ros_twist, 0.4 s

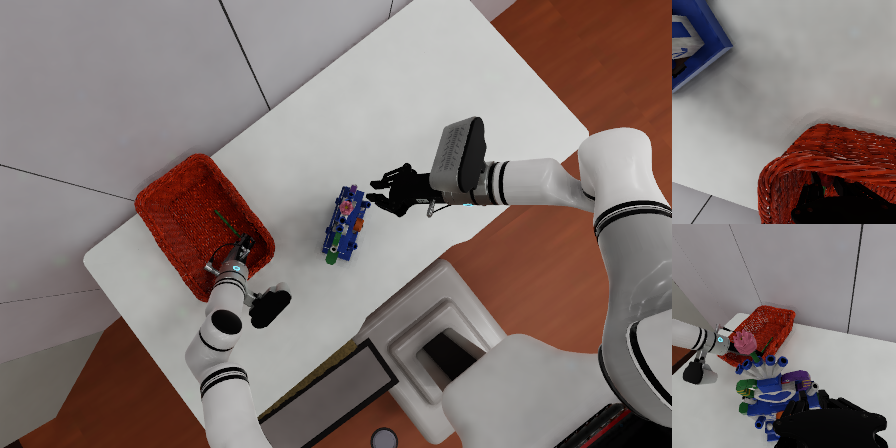R 428 -45 244, 51 51 -70, 54 -82 -20, 18. L 544 237 40, 46 -18 -87, -12 96 -27, 19. Camera 381 80 825, 8 -6 -100, -61 -79 0

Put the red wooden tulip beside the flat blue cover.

right_twist: {linear: {x: 0.000, y: 0.000, z: 0.000}, angular: {x: 0.00, y: 0.00, z: 0.00}}
right_gripper: {position: 0.017}
left_twist: {linear: {x: -0.001, y: 0.000, z: 0.146}, angular: {x: 0.00, y: 0.00, z: 0.00}}
left_gripper: {position: 0.012}
